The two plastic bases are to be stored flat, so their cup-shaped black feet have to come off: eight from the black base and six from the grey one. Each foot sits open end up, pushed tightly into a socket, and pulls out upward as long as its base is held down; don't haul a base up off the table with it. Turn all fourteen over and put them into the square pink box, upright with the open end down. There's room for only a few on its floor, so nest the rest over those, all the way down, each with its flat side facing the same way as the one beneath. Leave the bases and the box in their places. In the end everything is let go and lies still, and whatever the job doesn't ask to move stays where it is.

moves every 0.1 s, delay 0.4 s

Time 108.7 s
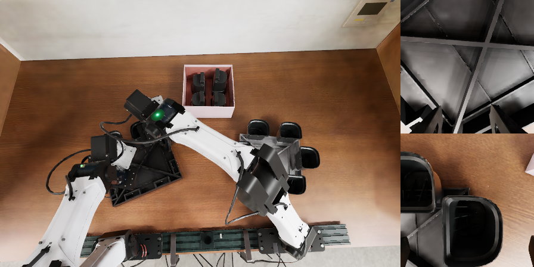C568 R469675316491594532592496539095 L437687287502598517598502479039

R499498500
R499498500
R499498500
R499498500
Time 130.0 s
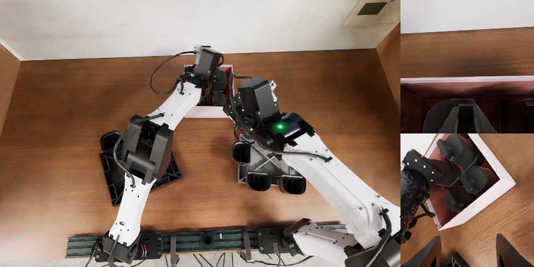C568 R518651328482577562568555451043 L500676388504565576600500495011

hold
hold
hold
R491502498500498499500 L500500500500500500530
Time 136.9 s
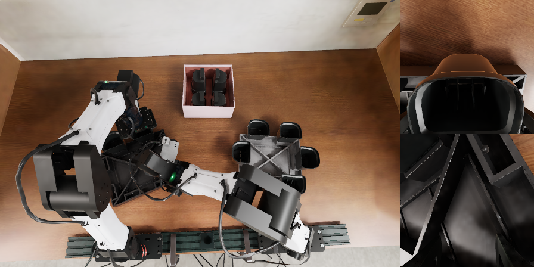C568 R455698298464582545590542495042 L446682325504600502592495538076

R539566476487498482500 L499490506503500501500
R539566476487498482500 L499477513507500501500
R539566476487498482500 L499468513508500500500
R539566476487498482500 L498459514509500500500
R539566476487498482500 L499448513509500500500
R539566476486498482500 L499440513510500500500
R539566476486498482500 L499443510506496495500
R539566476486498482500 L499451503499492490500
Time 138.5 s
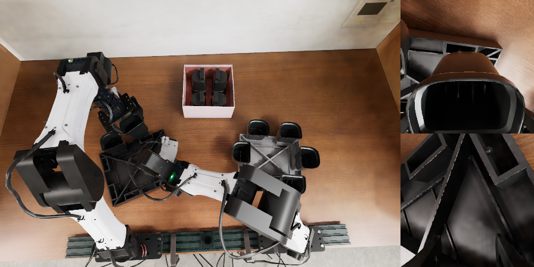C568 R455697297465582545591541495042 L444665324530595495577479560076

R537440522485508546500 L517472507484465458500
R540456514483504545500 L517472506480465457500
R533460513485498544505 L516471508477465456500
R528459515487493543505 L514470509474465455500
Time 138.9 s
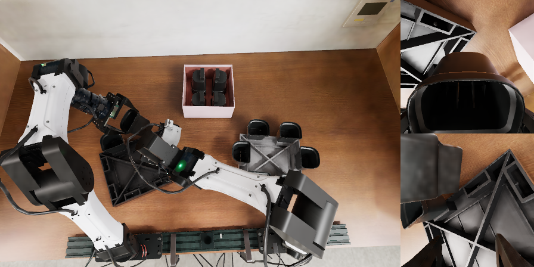C568 R456668304451573547579560489042 L445660325562578501542465584076

R527473524489489539500 L517463507471467457500
R527490529489486535500 L520457505469470459500
R529502534494481528500 L527462509479479471500
R532510534497478523500 L533466512491487482500
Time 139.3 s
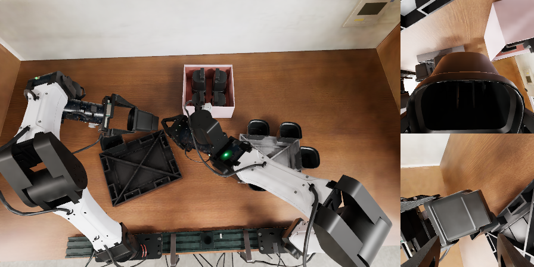C568 R468651316426545550539589477046 L450656325585551512500479598076

R522513518499477517500 L533469510495493488500
R508512503500477512500 L532474504490496488500
R486507487499481506500 L523481502488496489500
R472502481497486502500 L519483500489497491500
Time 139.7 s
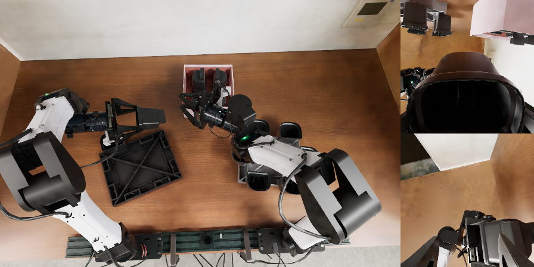C568 R481642332412511546501598480047 L456654327592528526471508595076

R477492486500491501500 L514480497491498492500
R485488493502494501500 L510477496495500493500
R496488501503497501500 L506477496499500494500
R498487503503498501500 L505477497502501495500
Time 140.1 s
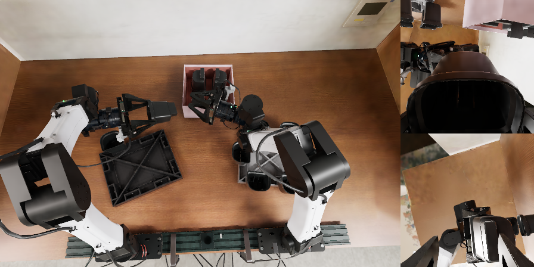C568 R485649334405500532492597477047 L464654331592525529467510594076

R498487503504498501500 L505477496503501496500
R498486503504498502500 L505476497504501496500
R499488502504498501500 L505479497504501497500
R500493501 L504487498502501498500
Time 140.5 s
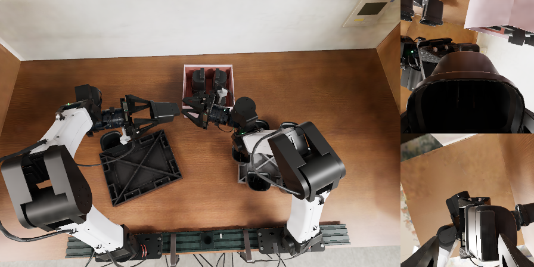C568 R481650330404501528493596475047 L466654331592525529466520592076

R501495500 L502495499
R501497500
R500498500
R500498500
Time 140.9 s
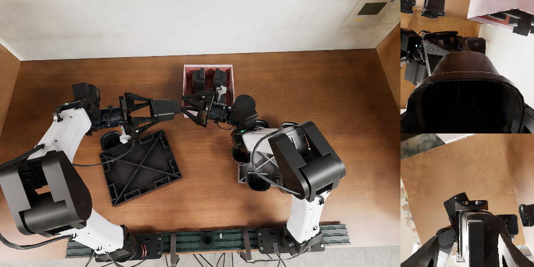C568 R480648331404499526493597476047 L467649330593521529467518593076

R501497501
R501497501
R500497500
R500497500
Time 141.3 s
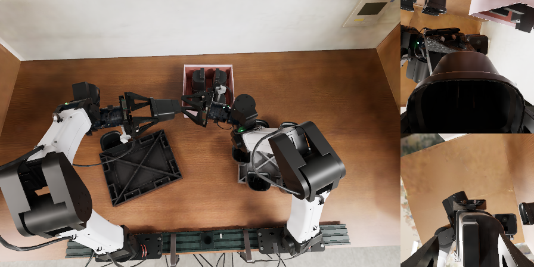C568 R480647331403499525493597477047 L467648330593520529467518593076

R500497500
R500497500
R500498500
R500498500
R501498501
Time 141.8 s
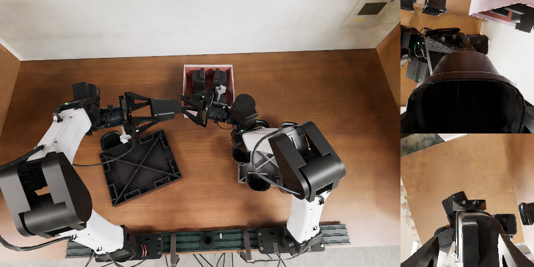C568 R480647331403499525493597477047 L467648330593520529467518593076

R500498500
R500498500
R500498500
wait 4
R493501498499499505500
R485502497499498509500
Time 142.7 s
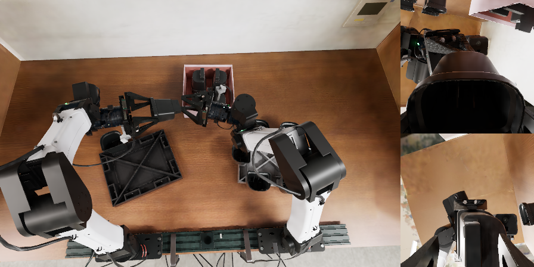C568 R480647331403499525493597478047 L467648330593521529467518593076

R483508497495499507485
R481517497490499503485 L500503500
R487514498492500501493 L500503500
R493513502494501500500 L500503499
R496513504494501500500 L500503499
R496513504495501500500 L500503499
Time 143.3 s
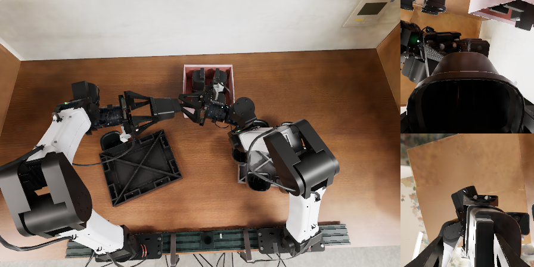C568 R478643329403491523487598483036 L467648330594520529467517593076

R496513504495501500500 L500502499
R496513504495501500500 L500502499
R497512503495501500500
R498510501496501500500
R499507500
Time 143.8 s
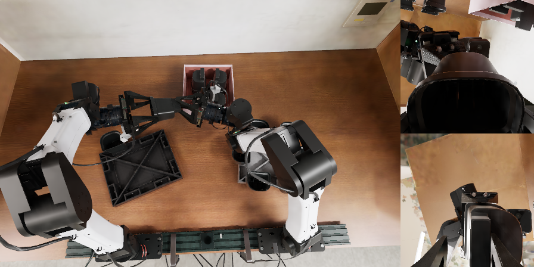C568 R476643329403491523486597481033 L467648330593520529467517593076

R500505499
R500503498
R500503498
R500503498
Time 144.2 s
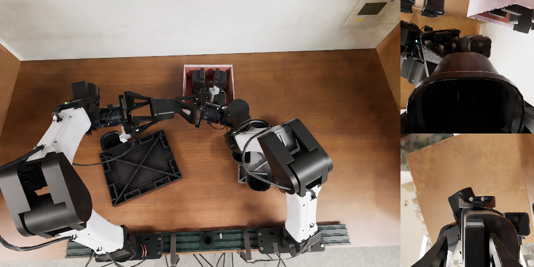C568 R475645330403491524485596477033 L467648330593522529467517593076

R500503499
R500503499
R500502499
R500501499
R500501499
R501501499
hold
